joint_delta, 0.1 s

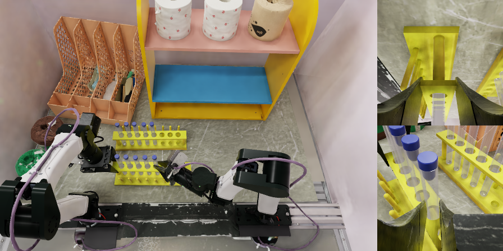R joints 75 103 21 81 17 0, 155 74 110, 53 85 -1, 85 -53 1, 14. L joints -6 67 41 -64 7 -94, 162 234 78, -1 -13 -99, 100 -1 0, 37. Camera -187 2 942, 52 -4 -85, -2 -100 4

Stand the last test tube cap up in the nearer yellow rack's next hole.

R500500500500500500525 L500500500500500500481
